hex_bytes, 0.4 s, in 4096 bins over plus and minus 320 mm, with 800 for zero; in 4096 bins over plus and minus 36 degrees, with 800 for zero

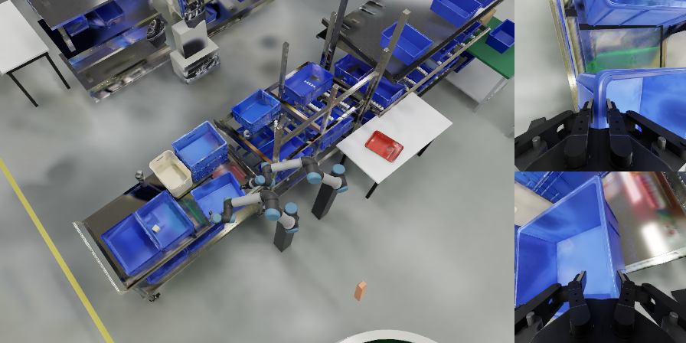R -91 3058 1385, -52 85 11, 82 47 32, 47. L -361 3109 1124, -22 91 34, -47 -41 78, 17. Camera 3835, 1 89 45, 100 -1 0

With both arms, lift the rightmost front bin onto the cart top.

80080080080080080074179A8628347F783879AFF5
